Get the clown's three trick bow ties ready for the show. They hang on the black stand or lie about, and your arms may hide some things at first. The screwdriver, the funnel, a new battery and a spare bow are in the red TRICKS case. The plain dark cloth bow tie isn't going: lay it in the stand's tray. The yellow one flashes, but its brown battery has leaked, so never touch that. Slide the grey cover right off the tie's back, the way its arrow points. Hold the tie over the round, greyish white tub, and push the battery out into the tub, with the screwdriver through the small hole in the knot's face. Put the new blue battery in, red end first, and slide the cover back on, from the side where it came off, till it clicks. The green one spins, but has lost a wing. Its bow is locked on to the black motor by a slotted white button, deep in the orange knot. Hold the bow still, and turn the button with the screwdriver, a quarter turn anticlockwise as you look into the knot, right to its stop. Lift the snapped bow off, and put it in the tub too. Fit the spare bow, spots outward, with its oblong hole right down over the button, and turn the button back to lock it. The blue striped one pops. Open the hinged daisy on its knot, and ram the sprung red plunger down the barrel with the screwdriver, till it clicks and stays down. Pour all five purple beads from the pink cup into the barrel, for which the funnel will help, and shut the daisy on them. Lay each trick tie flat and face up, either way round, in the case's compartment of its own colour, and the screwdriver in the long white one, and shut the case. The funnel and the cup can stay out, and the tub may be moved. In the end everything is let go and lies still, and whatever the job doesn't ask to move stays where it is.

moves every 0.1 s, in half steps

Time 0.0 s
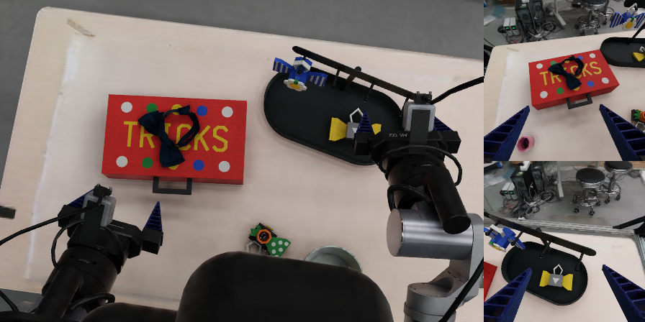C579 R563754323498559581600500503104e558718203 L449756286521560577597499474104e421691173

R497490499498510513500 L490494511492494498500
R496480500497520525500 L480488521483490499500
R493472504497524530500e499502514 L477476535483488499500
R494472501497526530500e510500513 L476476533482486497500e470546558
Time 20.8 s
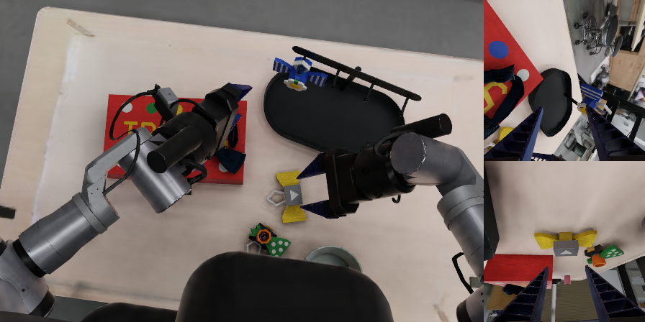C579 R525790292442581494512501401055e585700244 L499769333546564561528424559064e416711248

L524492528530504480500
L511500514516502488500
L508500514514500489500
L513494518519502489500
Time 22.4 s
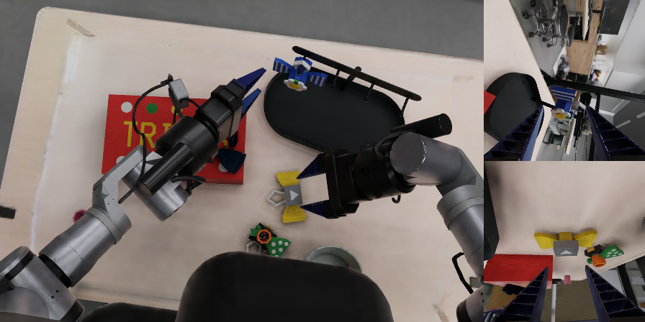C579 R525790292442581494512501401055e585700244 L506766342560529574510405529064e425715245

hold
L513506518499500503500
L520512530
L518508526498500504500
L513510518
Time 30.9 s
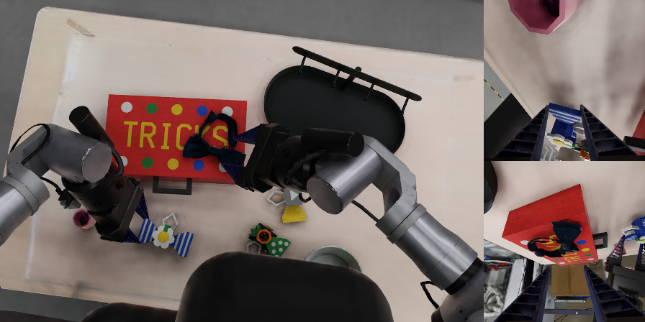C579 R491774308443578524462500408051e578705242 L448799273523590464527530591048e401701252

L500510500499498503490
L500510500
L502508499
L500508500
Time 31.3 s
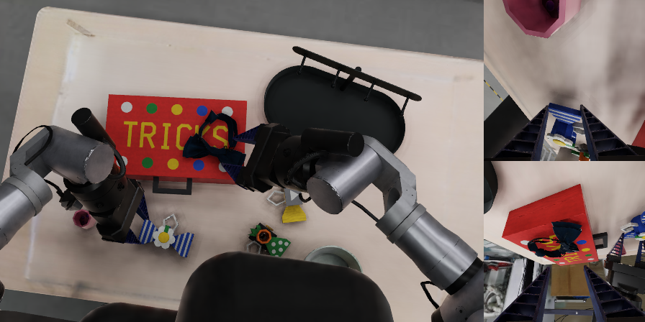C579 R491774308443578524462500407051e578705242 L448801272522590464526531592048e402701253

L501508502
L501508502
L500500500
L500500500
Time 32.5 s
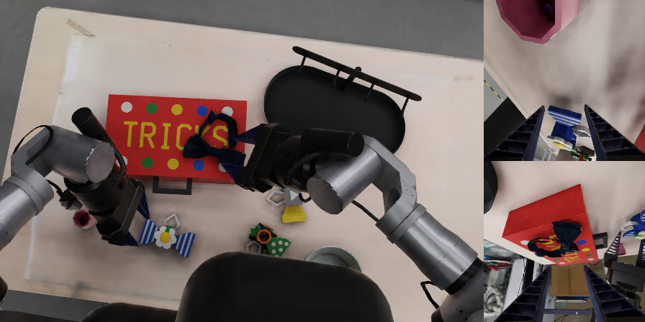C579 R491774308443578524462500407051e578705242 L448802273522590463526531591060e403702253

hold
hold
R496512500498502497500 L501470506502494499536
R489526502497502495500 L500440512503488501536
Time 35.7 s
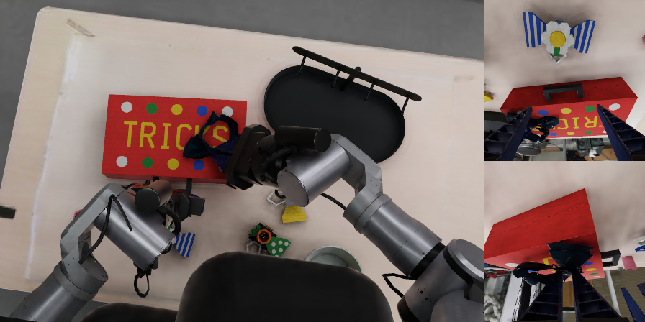C579 R484787310447582522461500408015e566706248 L462781290504597524401501514096e415715221

L507494507504478502500e534512494
L505496504501484502500
Re505494509 L501498502501494502500
Re505494509
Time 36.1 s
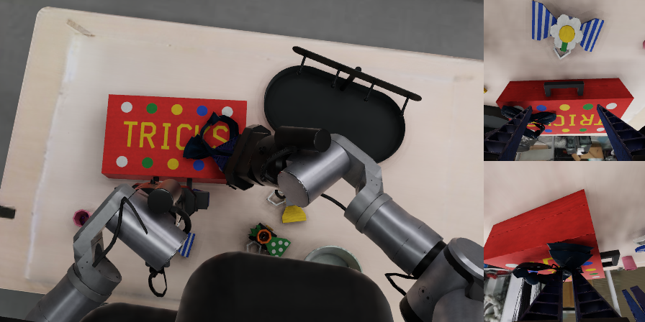C579 R484787310447582522461499408015e567706248 L463780291501597525400500505096e420716221

hold
hold
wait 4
R507472503500504500500 L500520500
R515442505500510500500 L501538502
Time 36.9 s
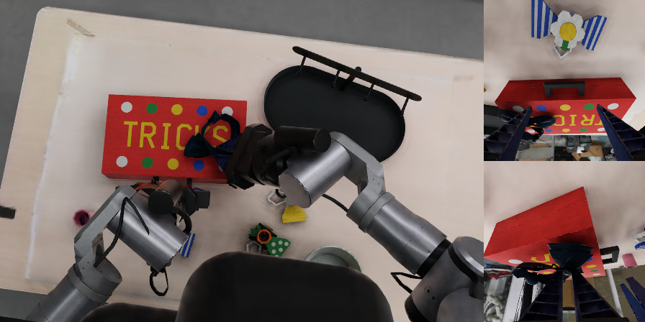C579 R485783311448582523459499409015e569705248 L463782292501596526400500505096e420716220

R511452507502506499500 L499534498
R529484508500516500500 L500530500498498501500
R554504516496530498500 L500536504
R570512518496536498500 L500538504e494500513
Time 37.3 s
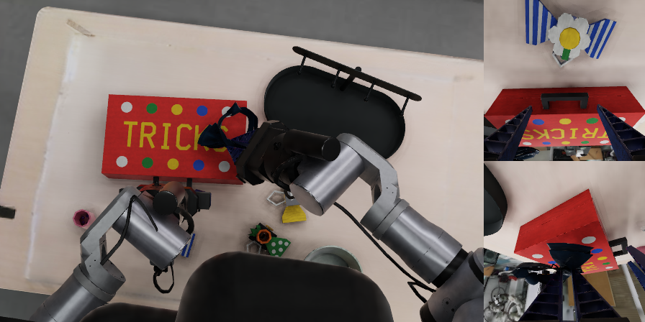C579 R493780313453583530445499417015e574706244 L463789292501597526400500504096e421717220

R565510519496536498500 L499532505e491498515
R569512517496538498500e503522451 L498530508
R568512519496538498500e497524453 L498532508
R567512518495538499500 L498520504
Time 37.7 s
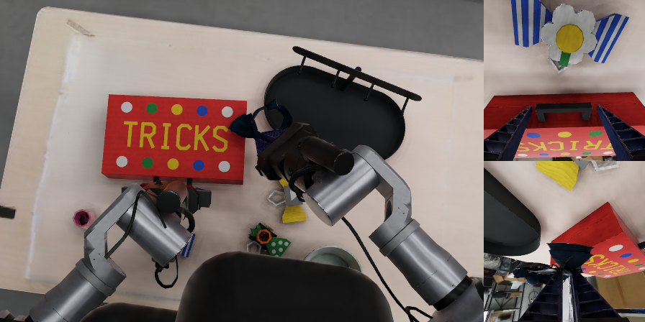C579 R507782318464585539424498435015e575709236 L462795293500597526400499504096e420717223

R568510519496538498500 L500506500
R567512518496538498500 L503500501499500498495
R566512516496538498500 L503500501499500498495
R570512518496538498500 L501500502502500499490
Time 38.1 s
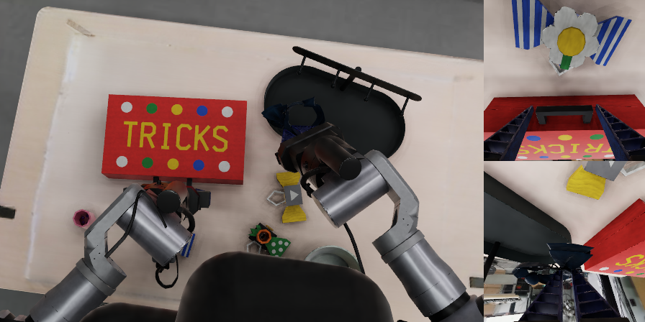C579 R521784322477586545409498458015e573712231 L463795293501597526400500504091e420717223

R569512517496538498500 L499500503502500499490e491498508
R570514518496538498500e474514485 L498500501500498500490e492498510
R569514517495538499500e473512491 L499498503500500500490
R565514514495536499500 L500500500500500500490
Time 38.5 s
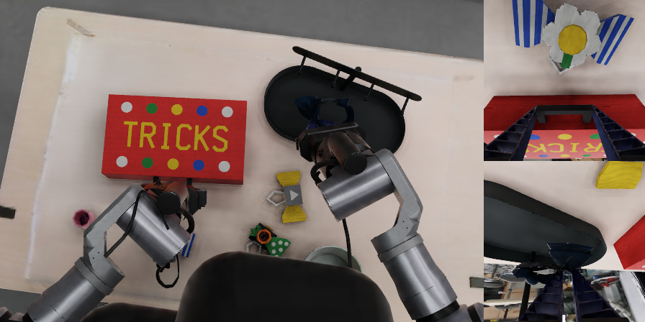C579 R534786326491588547401498484015e569714229 L463795293501597526400500503077e419716224

R557512512496528498500 L500500500498500501490
R543510509497522499500 L500500500498500501490
R526506505499514498500 L500500500500500500495
R522504505499512498500 L500500500500500500495
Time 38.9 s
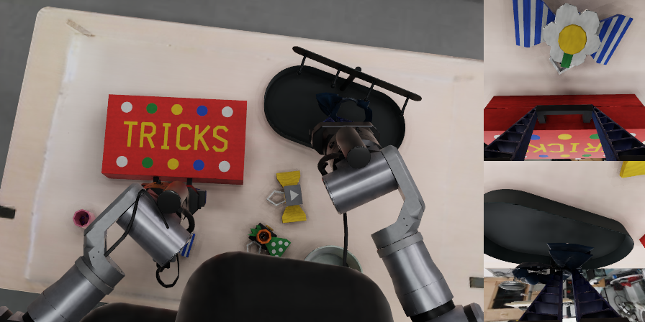C579 R542788328498588547400499498015e567714230 L463795293501597526400500503076e419716224

R522506505497512499500e507494512 L500500500500502500495
R525506506497512499500e511492514 L500500500500500500505
R519504505498508497500
R515504502499506498500
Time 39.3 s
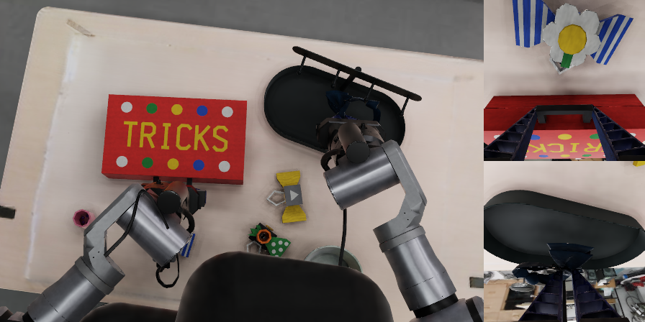C579 R546788329502589546400499506015e568713232 L463795293501597526400500503076e419716224

R513504502499506498500
R513502502499506498500
R511502503500506500500e508494509
R514502503500506500500e511494510
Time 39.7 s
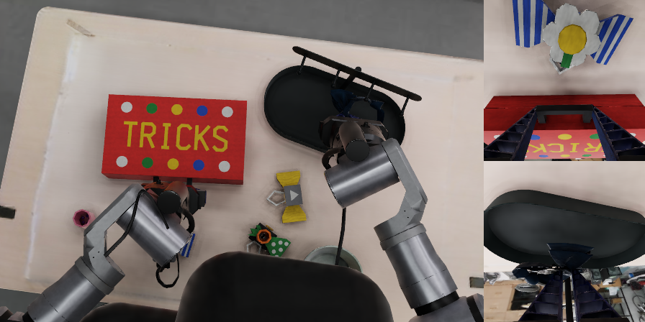C579 R548789329504589546401499510015e568713232 L463795293501597526400500503076e419716224

R512504500
R504502500
R503502498
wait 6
R502506499
R501512497
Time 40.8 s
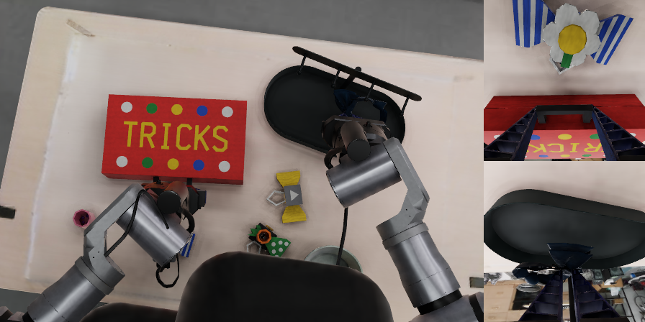C579 R549789330504589546401500511015e569713233 L463795293501597526400500503076e419716224

R500516496
R497516495499498498500
R499514494
R498514497
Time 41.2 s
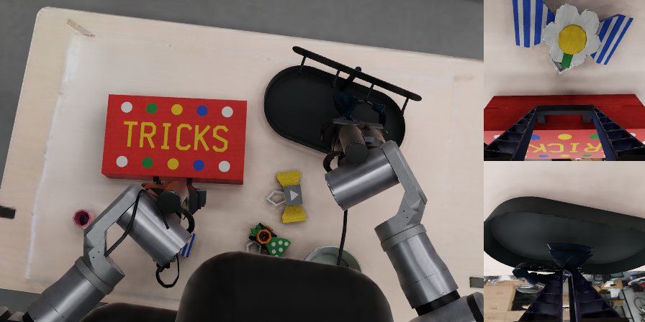C579 R549792329505589546401500510015e569713233 L463795293501597526400500503076e419716224

R498516497e506496506
R498516497e507496507
R500508500
R498508501
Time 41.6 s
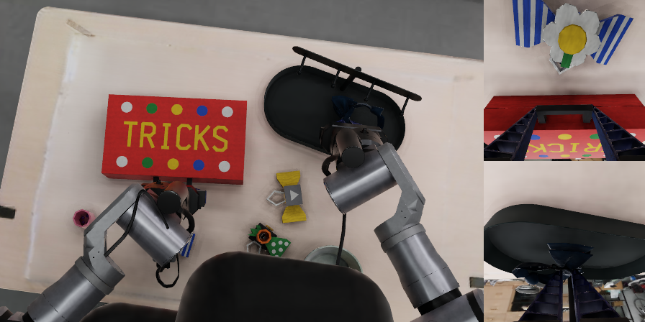C579 R549795328505589545400500510015e569712233 L463795293501597526400500503076e419716224

R498512501
R497510499
R498510501
R498512501
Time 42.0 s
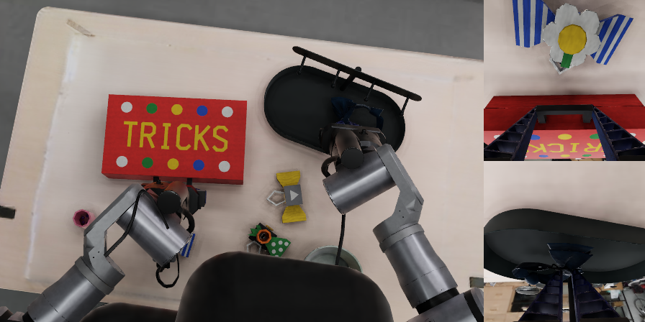C579 R549797328505589545400500510015e569712234 L463795293501597526400500503076e419716224

R498510501
R498510501e504496510
R499512503e505494511
R501514502
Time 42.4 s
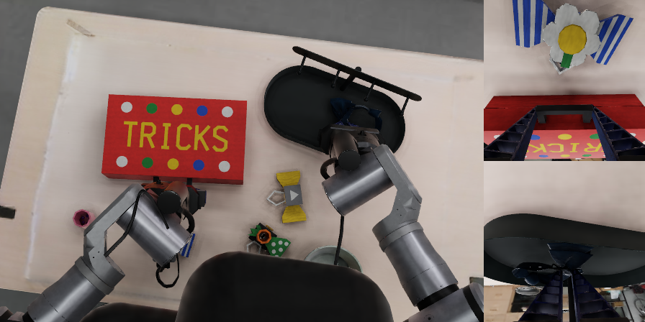C579 R549800328505589545400500510015e569712235 L463795293501597526400500503076e419716224

R500514500
R497512499
R498512501
R498508501
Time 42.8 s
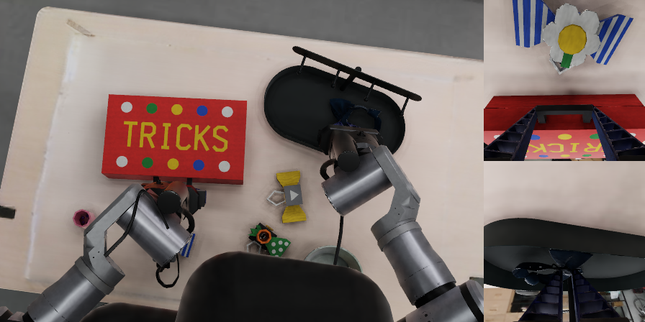C579 R549802329505589546400500510015e568712236 L463795293501597526400500503076e419716224

R500500500
R500500500
hold
hold
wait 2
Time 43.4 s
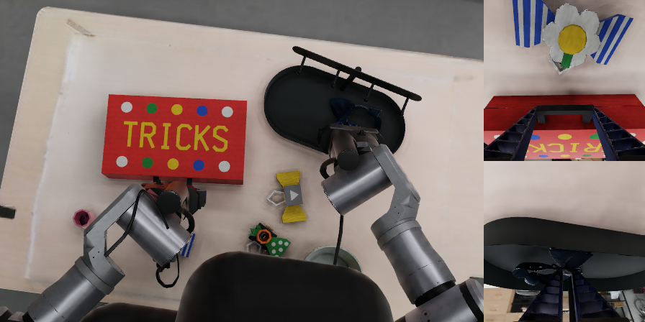C579 R549802329505589546400500510015e568712236 L463795293501597526400500503076e419716224

R499502498500500500520
R499502498500500500520
R500500500500500500513
hold
